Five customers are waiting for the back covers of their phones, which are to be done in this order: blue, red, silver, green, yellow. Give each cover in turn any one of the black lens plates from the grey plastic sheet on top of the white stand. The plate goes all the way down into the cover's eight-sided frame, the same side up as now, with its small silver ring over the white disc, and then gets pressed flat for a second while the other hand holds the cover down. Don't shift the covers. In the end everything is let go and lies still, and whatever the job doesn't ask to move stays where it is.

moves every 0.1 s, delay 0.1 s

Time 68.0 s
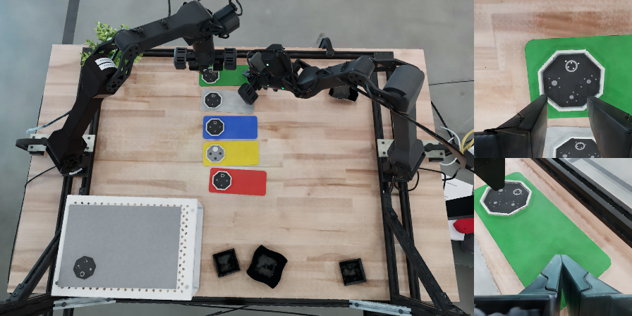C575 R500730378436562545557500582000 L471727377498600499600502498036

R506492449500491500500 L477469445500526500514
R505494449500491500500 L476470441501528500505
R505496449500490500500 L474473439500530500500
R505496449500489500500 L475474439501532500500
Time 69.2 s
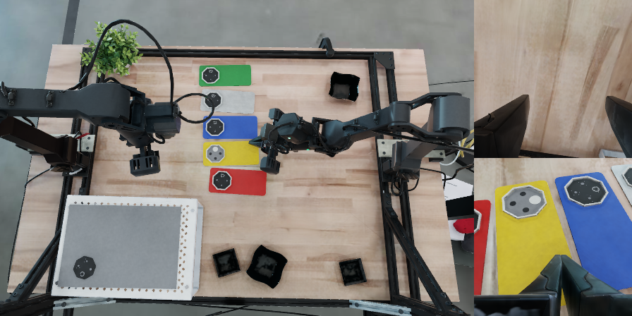C575 R506727320423562512516500599000 L438694305500600501511501401056

R501507492 L474484442500547498500
R501503497 L475484443500548497500
L476485444500549497500
L477486445500548497500
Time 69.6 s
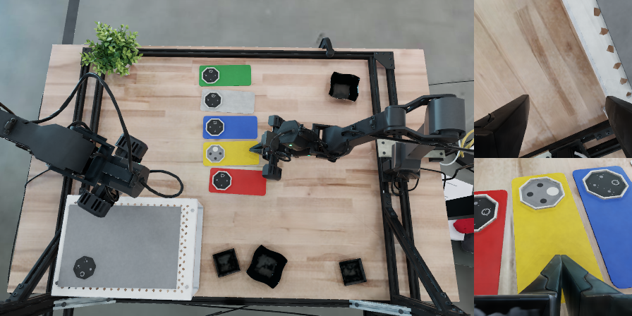C575 R506729317422562510513500599000 L427688283503600499446501416056

L476488442499547497500
L474490441499548497500
L474494438500548497500
L473497436501547498500
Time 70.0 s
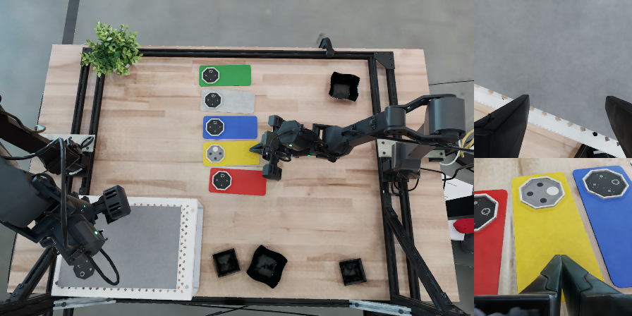C575 R506729317422562510513500599000 L417683261505600495406504467056

L476508443503539500500
L480516451505532502500
L488520471505519502500
L495520486504509502500
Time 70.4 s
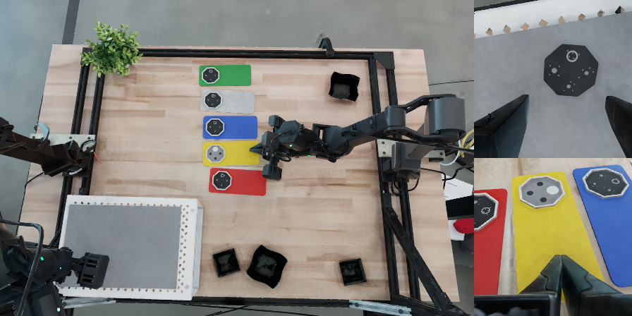C575 R506729317422562510513500599000 L408687240502600498402502518056

L499512497
L500504499
hold
hold
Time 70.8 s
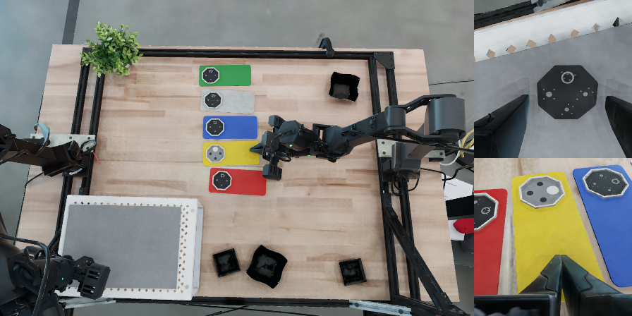C575 R506729317422562510513500599000 L408691238501600501403500523056

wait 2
R499503501 L500504499
R498507500 L499508500
R499511500 L499510500
R501513500 L500509500
R504511499 L500507500
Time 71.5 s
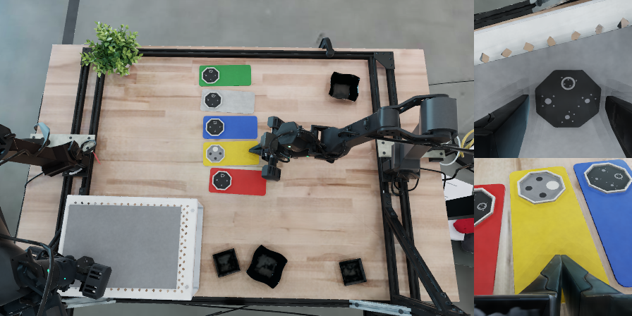C575 R506732317422562510513500599000 L408694238501600501403500523056

R505509499 L500504500
R504506500 L500502500
R504504500
R503503499
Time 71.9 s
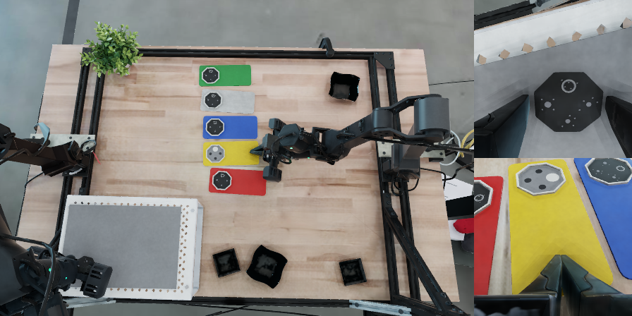C575 R506734316421561510513500599000 L408695238501600500403501523056

R503504499
R502503500
R502503500
R502503500
R502502500
R501502500
R501502500
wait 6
L500502500500500500486
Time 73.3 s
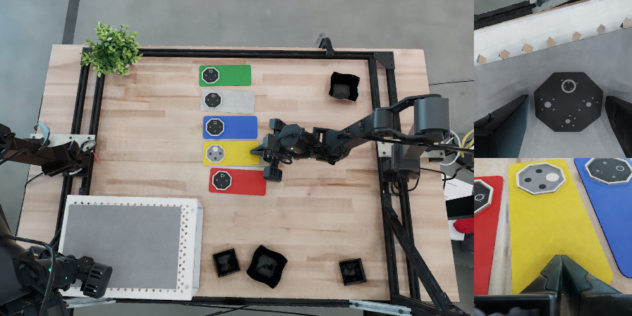C575 R507734316421560510513500599000 L408695238501600500403501523056

L500502500500500500486
L500502500500500500491
hold
hold
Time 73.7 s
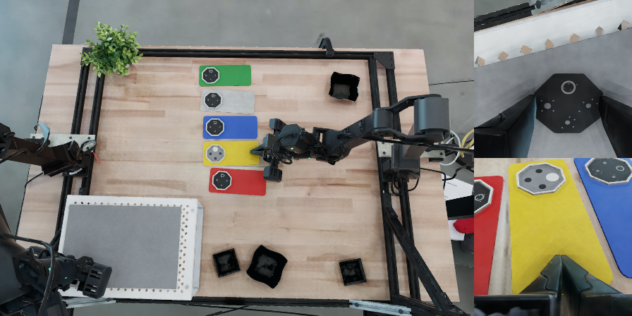C575 R507734316421560510513500599000 L407695238500600499403501523046

hold
L500502501501500500507
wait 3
L502492503500497500500
L504482506500494500500
L515477519499478500500
L525478531498463499500
L531484536497454499500
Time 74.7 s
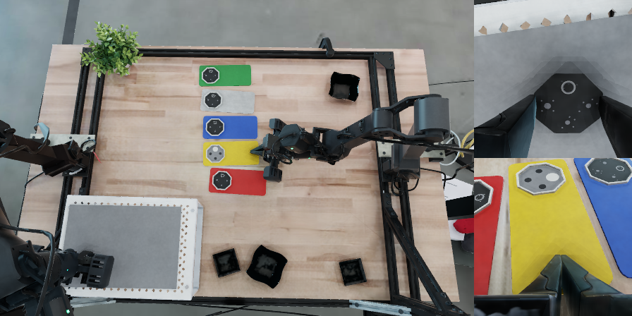C575 R507734316421560510513500599000 L411689243501600499400501503046

L531489536497453499500
L531494537498452500500
L530496537498452501500
L530499537499452501500
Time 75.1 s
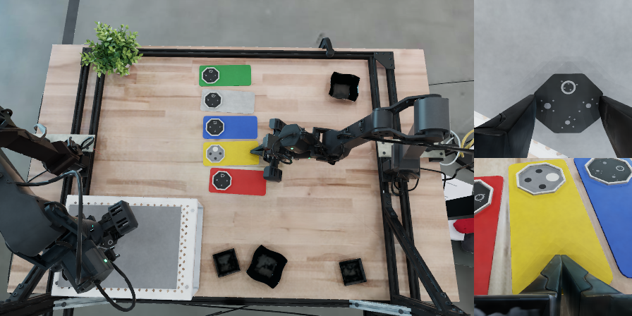C575 R507734316421560510513500599000 L424685256503600498419501441046

L530501536499452502500
L531503537499452502500
L531504537500452502500
L532506538500452502500
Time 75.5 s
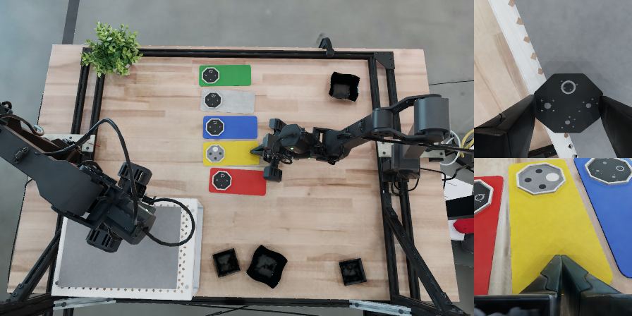C575 R507734316421560510513500599000 L437686270502600499474500403046

L532508537500452502500
L533511539499452502500
L533512539499452502500
L535516540499452501500
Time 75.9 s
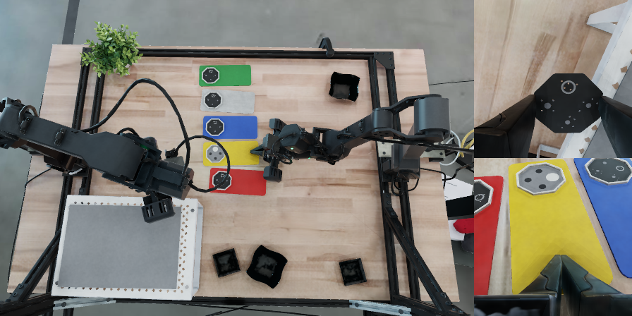C575 R507734316421560510513500599000 L451690285500600500540500408046

L535519540500452501500
L536526542500452500500
L537531544500452500500
L535541540499457500500
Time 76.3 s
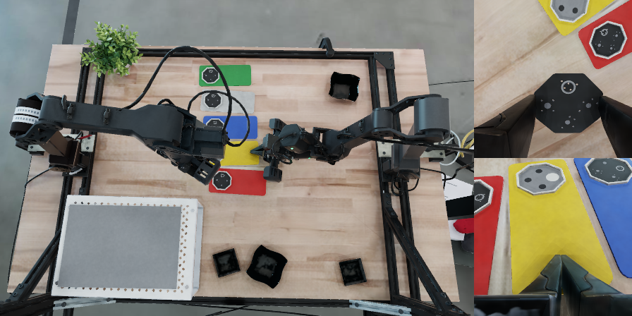C575 R507734316421560510513500599000 L466699301498600500588501453046

L533548537499461500500
L523552526500472500500
L516551518500481500500
L508538507500491500500
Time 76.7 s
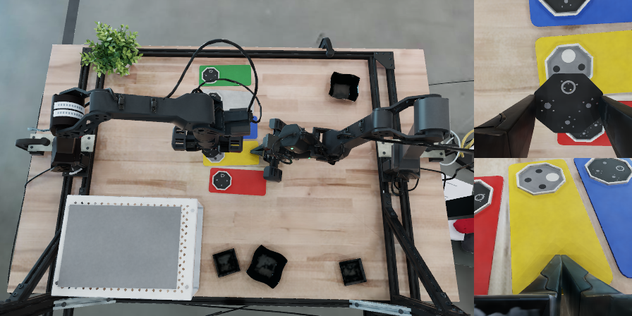C575 R507734316421560510513500599000 L478719314498600499600502500046

L504525503500497500500
L502511501
L500504500
hold
